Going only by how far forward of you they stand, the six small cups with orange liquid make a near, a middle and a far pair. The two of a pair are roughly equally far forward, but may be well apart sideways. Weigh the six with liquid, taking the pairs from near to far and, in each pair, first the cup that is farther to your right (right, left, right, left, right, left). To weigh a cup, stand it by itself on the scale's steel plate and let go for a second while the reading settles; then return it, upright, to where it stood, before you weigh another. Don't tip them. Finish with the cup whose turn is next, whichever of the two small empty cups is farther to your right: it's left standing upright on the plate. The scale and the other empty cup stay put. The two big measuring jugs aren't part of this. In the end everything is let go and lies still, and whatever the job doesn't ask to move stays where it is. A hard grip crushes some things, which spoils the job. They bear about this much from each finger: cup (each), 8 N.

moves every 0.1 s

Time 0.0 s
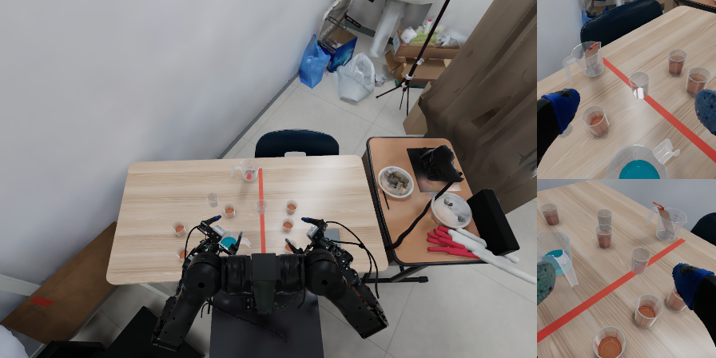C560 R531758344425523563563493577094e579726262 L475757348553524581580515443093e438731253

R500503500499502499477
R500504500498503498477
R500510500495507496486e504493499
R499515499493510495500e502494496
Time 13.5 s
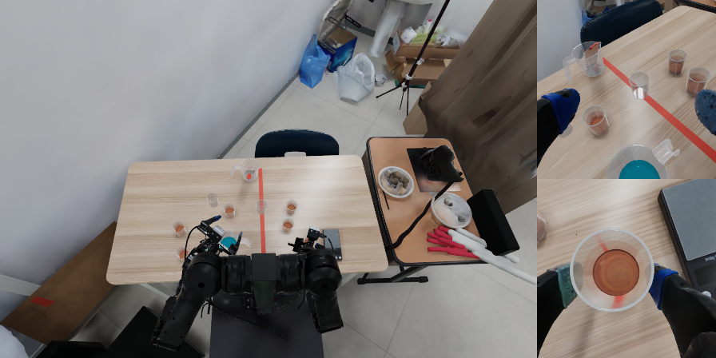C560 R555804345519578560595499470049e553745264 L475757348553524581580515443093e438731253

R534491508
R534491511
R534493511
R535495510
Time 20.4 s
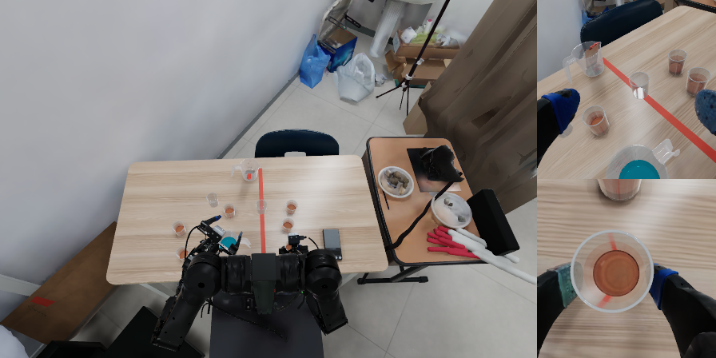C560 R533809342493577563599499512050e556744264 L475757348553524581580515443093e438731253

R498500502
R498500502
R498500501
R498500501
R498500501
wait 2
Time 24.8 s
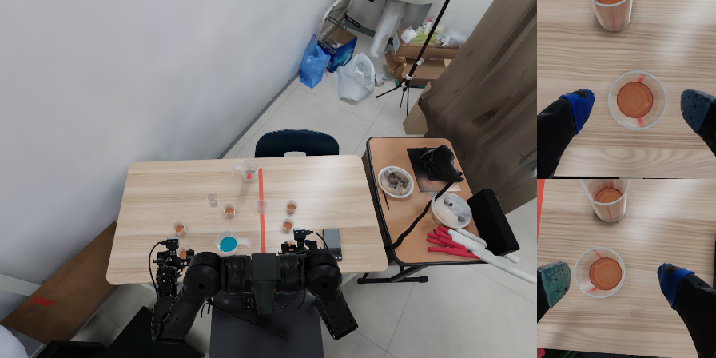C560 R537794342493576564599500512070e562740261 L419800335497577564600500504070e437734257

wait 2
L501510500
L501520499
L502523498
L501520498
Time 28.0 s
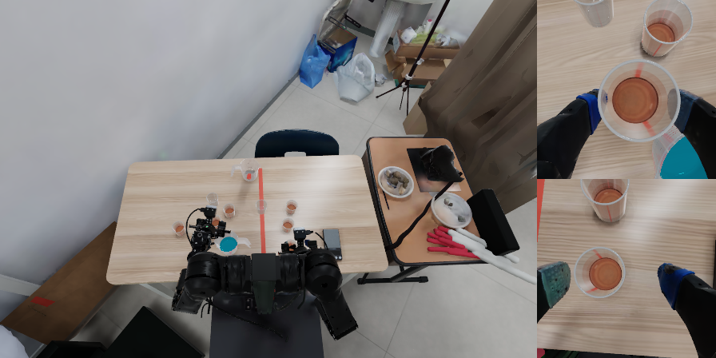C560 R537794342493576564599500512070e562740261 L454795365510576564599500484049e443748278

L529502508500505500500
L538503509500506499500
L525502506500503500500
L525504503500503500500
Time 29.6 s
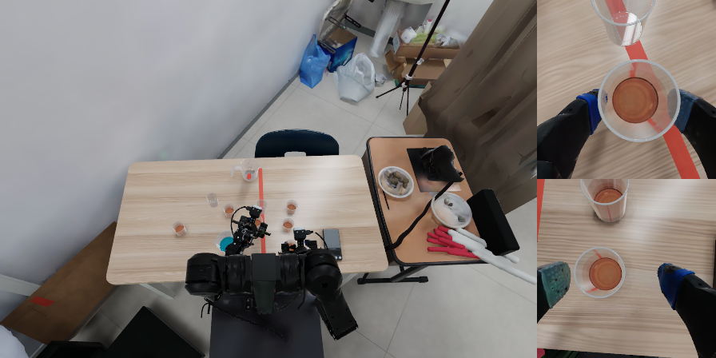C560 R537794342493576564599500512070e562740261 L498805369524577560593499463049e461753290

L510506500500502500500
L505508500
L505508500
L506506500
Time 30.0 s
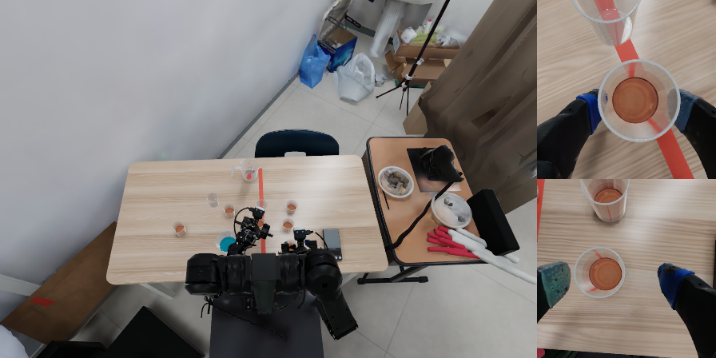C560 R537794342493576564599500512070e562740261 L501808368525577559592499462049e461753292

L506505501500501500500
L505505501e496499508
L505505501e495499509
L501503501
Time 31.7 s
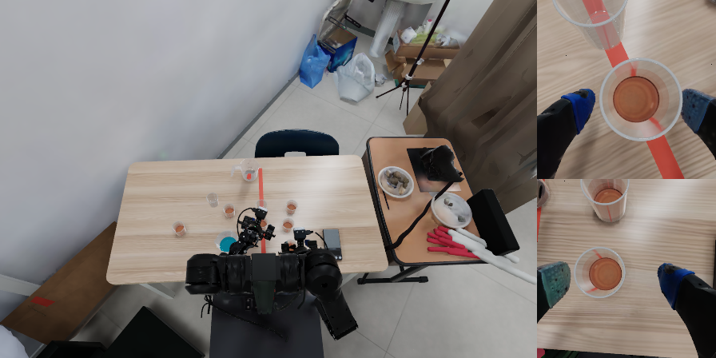C560 R537794342493576564599500512070e562740261 L503810369525577559592500461069e460753294

L500488495
L496476492
L493469489e478498489
L493470491502501499500e479497492
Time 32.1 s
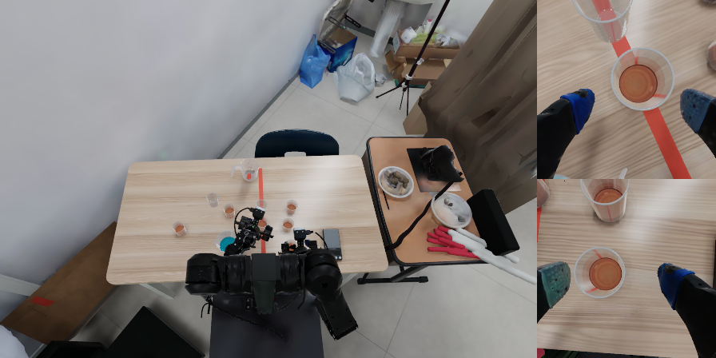C560 R537794342493576564599500512070e561740261 L500801365525577558592500461070e455752291

R497500502499498500500 L490470493502502499500
R494500504 L485470491
R493500505500498500500 L484471494502502499500
R485502509499495499500 L477479502502500499500
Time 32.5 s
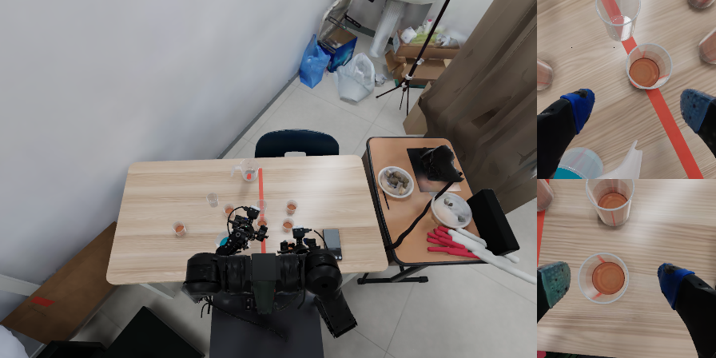C560 R536795344491577563599499515070e561741263 L495791362527577558591499459070e447750288

R478502514498493499500 L469488507
R479500515499494500500 L471492508501498500500
R479501515499494500500 L471493508
R475503516498493500500 L469494508
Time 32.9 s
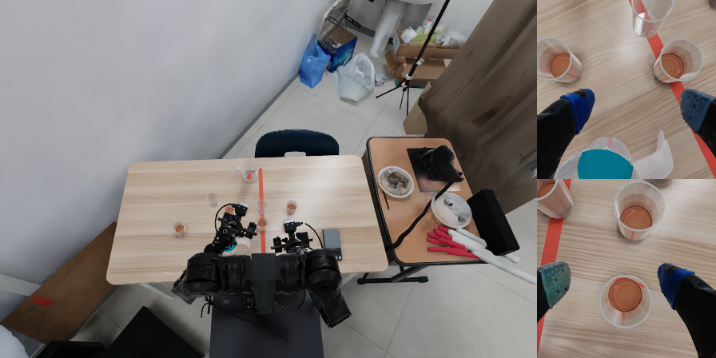C560 R527795350487579560597499523070e559746270 L483788364526577558592498460070e440748287

R471501520499492500500 L462494512
R482500513500495500500 L476496508
R480501513499494500500 L480497507
R474504516498492499500 L481497506
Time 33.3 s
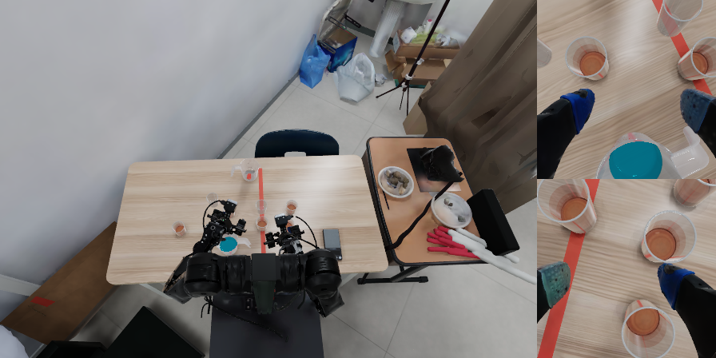C560 R519796356482580557595499531070e555749278 L473787366527577558592499460070e435745286

R471501521499492500500 L476497507
R475503519498493499500 L487498505
R478504516498494499500 L496500502e503502499
R480503514499494499500
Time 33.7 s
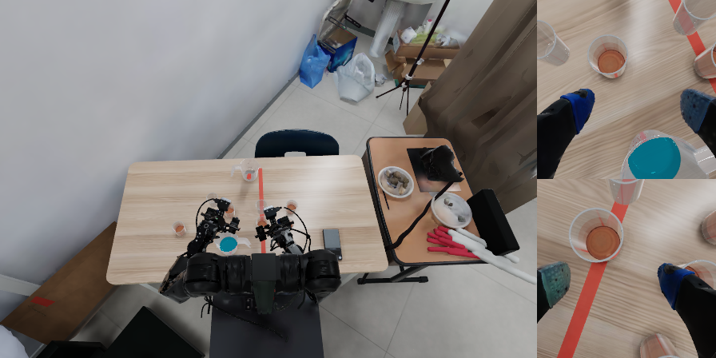C560 R509797363477581554592500540070e549752288 L468786368526577559592500461070e433743286

R485503511499495499500
R489503507499497499500e501500516
R491504506500498500500e503499514
R493504505
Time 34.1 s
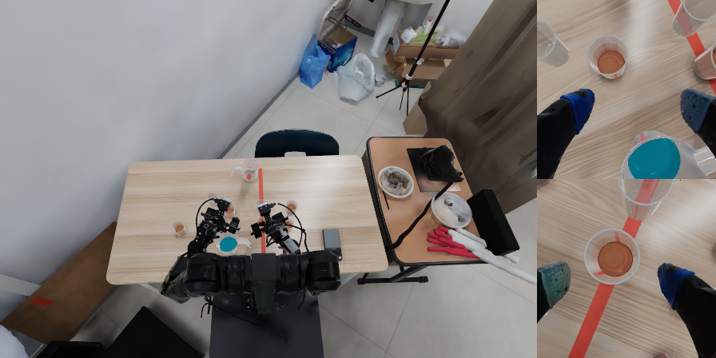C560 R504798366475582552590500544070e548752294 L468786368526576559592499461070e434744286

R496505504500499499500
R495504504
R493503505500498500500
R493503505e502498512
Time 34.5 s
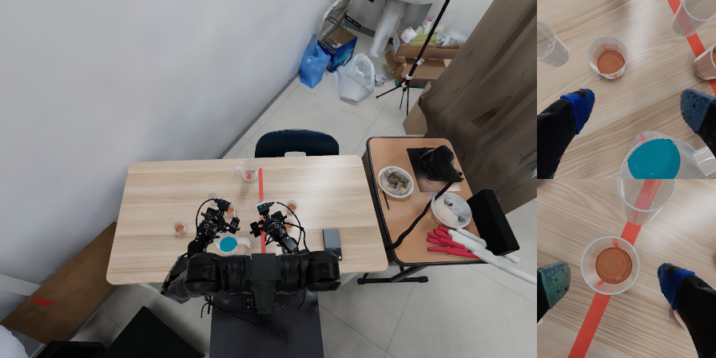C560 R502800368475582552589499545070e547752297 L468786368526576559592499461070e434744286

R494503503e504498511
R498502502
hold
hold
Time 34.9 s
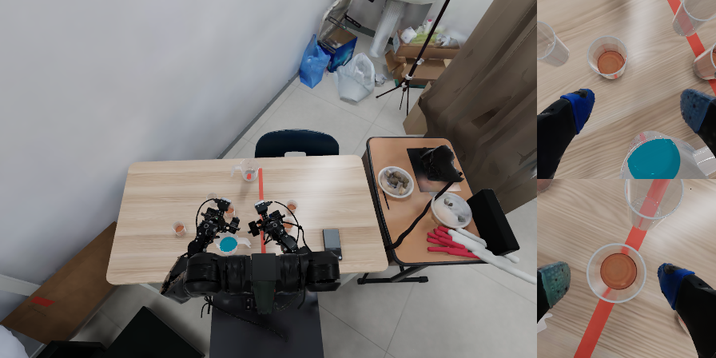C560 R501800369474582552589499545070e548751299 L468786368526576559592499461070e434744286

hold
R500509500
R501518500
R501522498
R498519498
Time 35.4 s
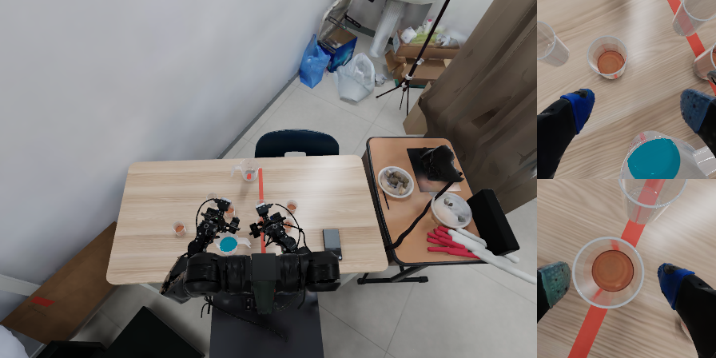C560 R502806369475582552589498545070e547751299 L468786368526576559592499461070e434744286

R498513499499499500489
R498509499499499500489e502498507
R498504500500500500482e503499506
R500502501500499500487
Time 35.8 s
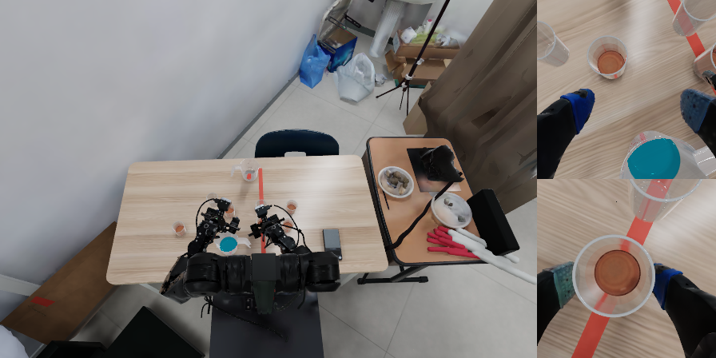C560 R501809369474582551589500545052e547751301 L468786368526576559592499461070e434744286

R501501500500500500493
hold
hold
hold
R501495498
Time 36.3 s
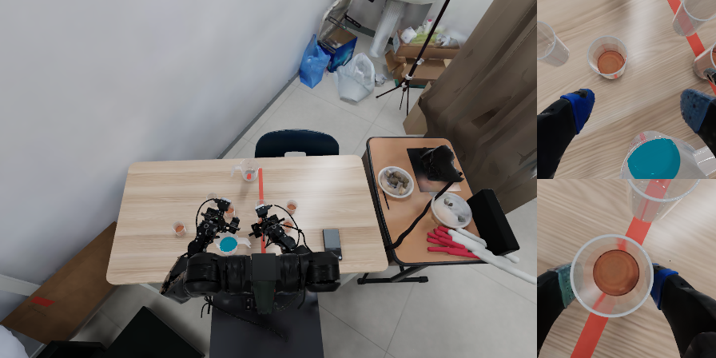C560 R501809369474582551589500545049e548751301 L468786368526576559592499461070e434744286

R502490496
R509477491
R515468486500502500500
R525463482501504500500
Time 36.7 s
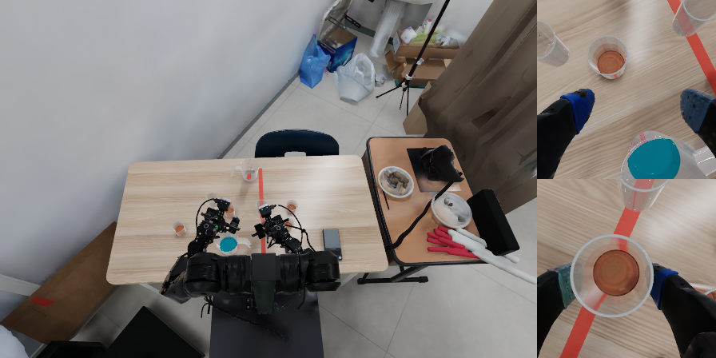C560 R506800365476583551590499544049e554750297 L468786368526576559592499461070e434744286

R530462480501504501500
R534472482501504501500
R532480486501504501500
R532486488500504500500
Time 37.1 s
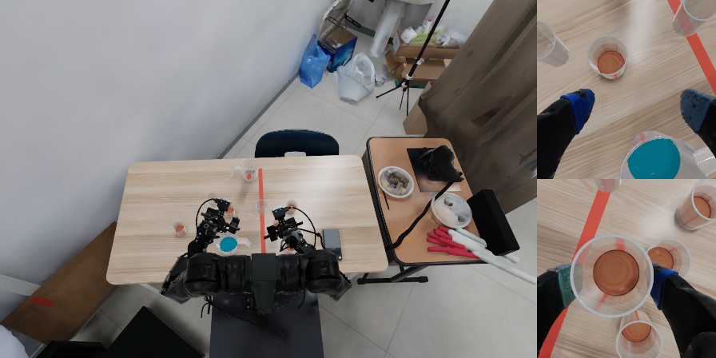C560 R520791359479582553592499539049e565747289 L468786368526576559592499461070e434744286

R534491491500504500500
R536496493501504500500
R536499493501503500500
R536502494500503500500
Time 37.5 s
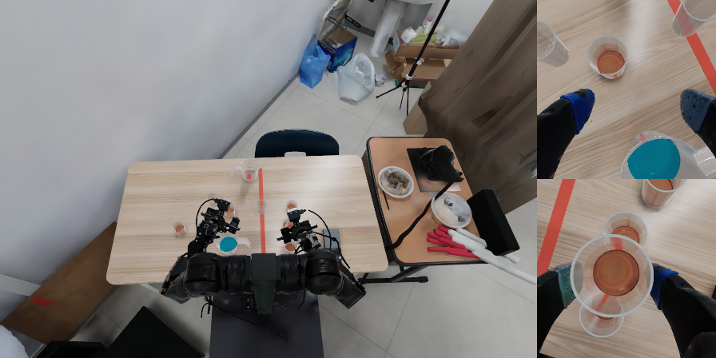C560 R534789356481582554594499534049e574741283 L468786368526576559592499461070e434744286

R537505496500503500500
R537507497500503500500
R538509496499504499500
R539510496499504499500
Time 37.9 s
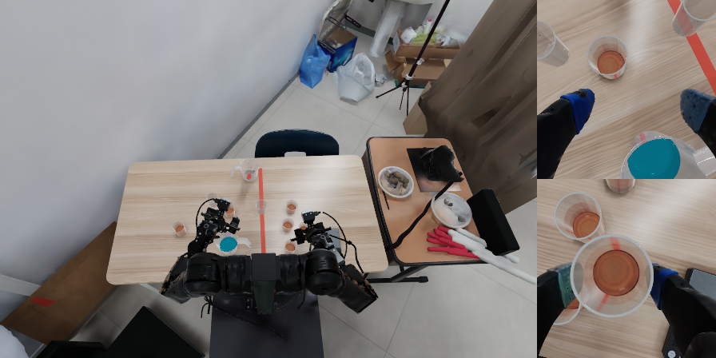C560 R548792356483582555595500530049e579736279 L468786368526576559592499461070e434744286

R538510496499503499500
R539511496499504499500
R538512497500504500500
R538512496499504499500
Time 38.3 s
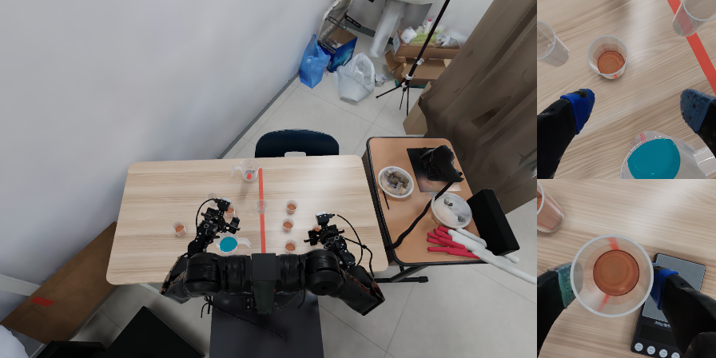C560 R562796355485582556597500526049e582732277 L468786368526576559592499461070e434744286

R536513496499503499500
R530511497500503500500
R526510497499503500500
R520508498
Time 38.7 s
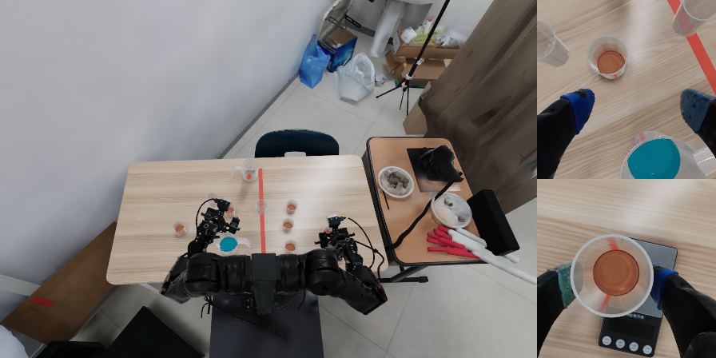C560 R573800354487582555597500523049e583731278 L468786368526576559592499461070e434744286

R516506499
R512504502501502500500
R509505502
R506505501
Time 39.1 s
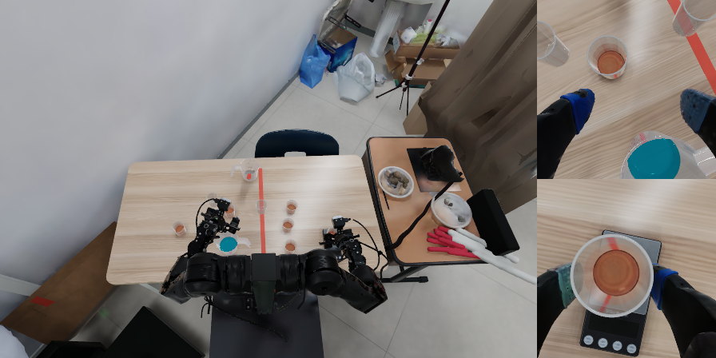C560 R578802354488582556598499521049e583731278 L468786368526576559592499461070e434744286

R505506500
R504507500
R504506500
R503505500
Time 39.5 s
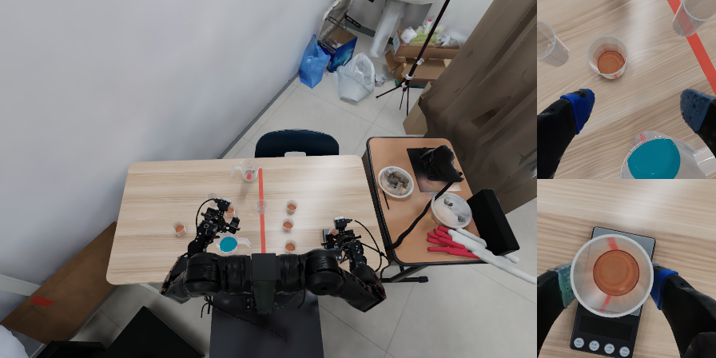C560 R580804354488582556598500521049e583732279 L468786368526576559592499461070e434744286

R501503500
hold
R498500501
hold
R498500501
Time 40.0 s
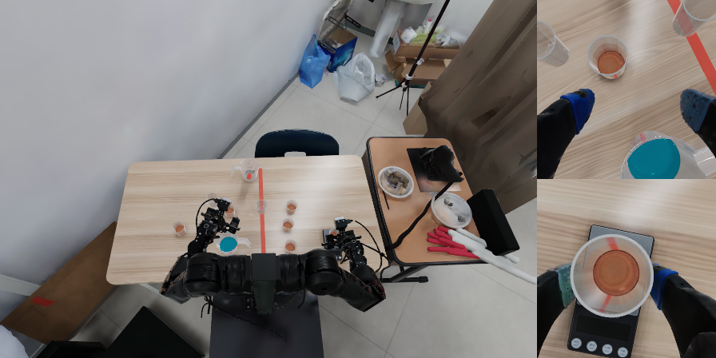C560 R580805354488582556598500521049e583732279 L468786368526576559592499461070e434744286

hold
hold
R500500500500500500524
R500500500500500500524
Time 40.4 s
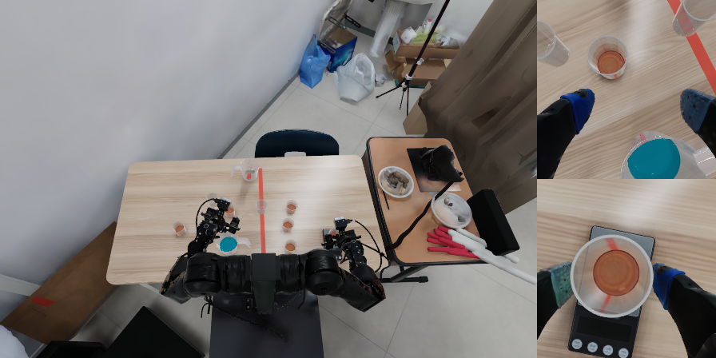C560 R580805354488582556598500521064e583732279 L468786368526576559592499461070e434744286

R500500500500500500514
hold
hold
hold
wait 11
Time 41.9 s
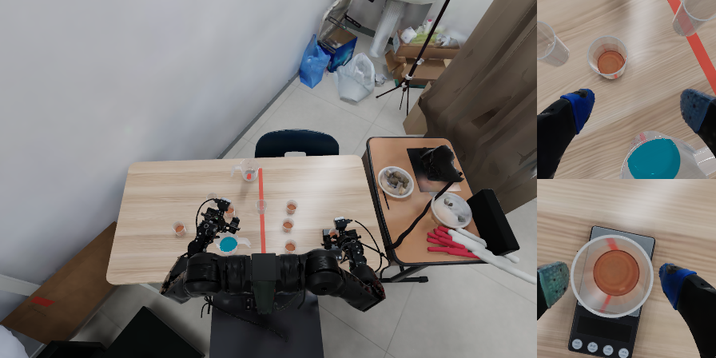C560 R580805354488582556598500521072e583732279 L468786368526576559592499461070e434744286

R500500500500500500475
R500500500500500500475
R500500500500500500485
hold
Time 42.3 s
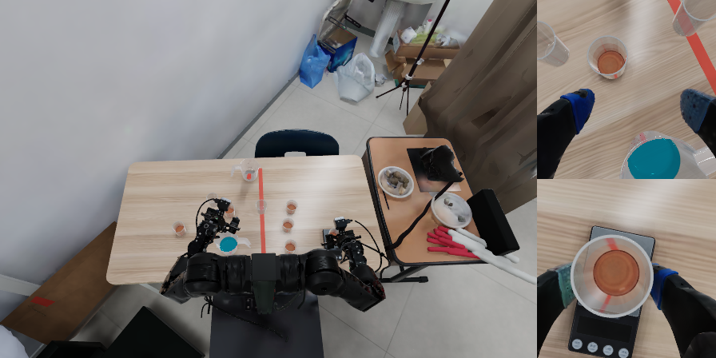C560 R580805354488582556598500521049e583732279 L468786368526576559592499461070e434744286

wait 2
R497495501
R494490501
R482484502500499500500
R474481502500498499500
